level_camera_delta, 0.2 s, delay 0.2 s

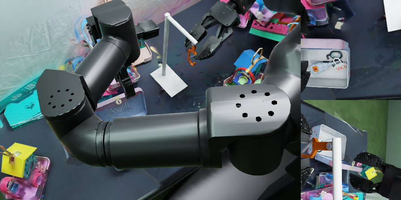R 130 814 591, -66 50 -56, -63 4 77, 24. L -77 872 496, 11 97 -21, 43 -24 -87, 43. Camera 1084, 0 89 46, 100 0 0

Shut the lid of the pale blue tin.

R500500500500500500493 L498503504501502501501
